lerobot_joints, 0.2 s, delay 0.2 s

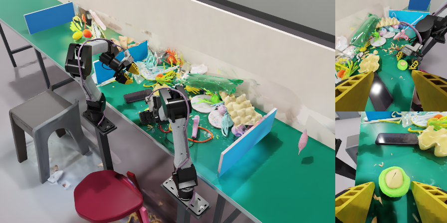R joints 62 117 54 29 -10 -6, 209 143 26, 23 80 -56, 96 -28 -1, 73. L joints 30 71 52 -76 61 96, 220 272 190, 41 -78 -48, -89 -47 0, 75. Camera -522 -747 1031, 53 55 -65, 72 -69 0
{"right_j1.pos": 61.9, "right_j2.pos": 116.8, "right_j3.pos": 53.5, "right_j4.pos": 28.7, "right_j5.pos": -9.8, "right_j6.pos": -6.3, "right_grip.pos": 78, "left_j1.pos": 30.4, "left_j2.pos": 71.1, "left_j3.pos": 51.6, "left_j4.pos": -75.9, "left_j5.pos": 61.3, "left_j6.pos": 95.8, "left_grip.pos": 80}

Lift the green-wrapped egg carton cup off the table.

{"right_j1.pos": 62.0, "right_j2.pos": 117.8, "right_j3.pos": 54.0, "right_j4.pos": 30.3, "right_j5.pos": -8.6, "right_j6.pos": -5.1, "right_grip.pos": 60, "left_j1.pos": 30.4, "left_j2.pos": 71.1, "left_j3.pos": 51.6, "left_j4.pos": -75.9, "left_j5.pos": 61.3, "left_j6.pos": 95.8, "left_grip.pos": 79}
